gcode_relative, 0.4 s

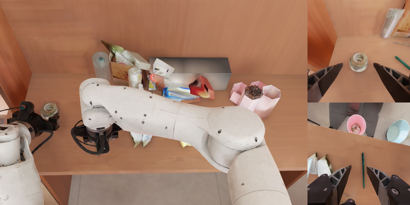R 442 115 60, 16 8 -98, -19 98 4, 40. L 543 313 35, 80 -11 -59, -14 -99 -1, 80. Camera 3 -6 849, 59 -5 -81, -3 -100 4

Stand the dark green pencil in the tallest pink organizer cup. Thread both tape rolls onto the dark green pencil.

T1 G91 G1 X-1.1 Y8.6 Z-5.3 A-1.7 B-0.3 C2.8 S40.0
T2 G91 G1 X0.2 Y-0.4 Z0.3
